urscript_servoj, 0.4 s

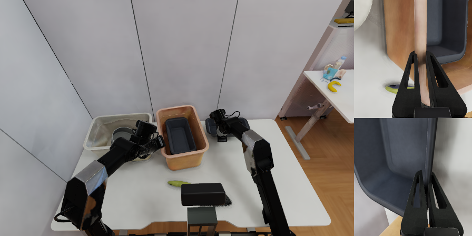R joints 20 138 -125 47 -16 109, 511 -192 45, 49 -11 -86, -87 3 -50, 7. L joints -28 98 -85 33 -3 -47, 354 128 178, 54 -37 -75, 13 -85 51, 12. Camera -83 43 815, 69 1 -72, -2 -100 -3
servoj([0.3515, 2.4142, -2.1788, 0.8281, -0.2756, 1.9037]) # right
rq_move(236) # right
servoj([-0.4933, 1.7108, -1.4808, 0.5779, -0.0487, -0.8197]) # left
rq_move(223) # left

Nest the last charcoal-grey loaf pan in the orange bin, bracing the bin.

servoj([0.3759, 2.3330, -1.9514, 0.6851, -0.4687, 1.6756]) # right
rq_move(243) # right
rq_move(255) # left
